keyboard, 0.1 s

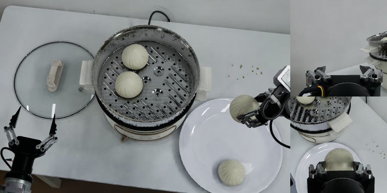R 263 917 344, -30 91 28, 69 0 73, 69. L -287 944 347, 13 7 99, 96 26 -14, 90. Camera 1138, 0 92 38, 100 0 0

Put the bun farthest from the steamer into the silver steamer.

R> a20 r9 w14 e2 x4
